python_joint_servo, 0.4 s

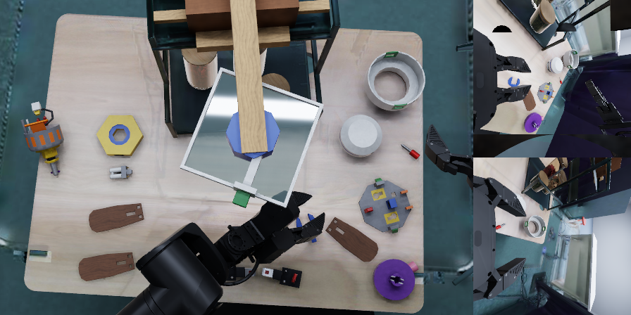R joints 15 -10 -18 -118 4 43 36, 476 -333 164, 78 22 -59, 27 -96 0, 108. L joints 8 21 -40 -121 3 52 -10, 300 -80 94, 42 -58 -70, -79 -62 4, 36. Camera 167 53 1206, 20 1 -98, 6 -100 0
right.servo_j([0.254, -0.168, -0.318, -2.066, 0.065, 0.750, 0.628])
right.gripper.move(0.108)
left.servo_j([0.139, 0.362, -0.702, -2.117, 0.049, 0.906, -0.172])
left.gripper.move(0.036)

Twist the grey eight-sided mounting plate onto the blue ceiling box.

left.servo_j([0.000, 0.300, -0.812, -1.943, 0.020, 0.833, -0.237])
left.gripper.move(0.034)
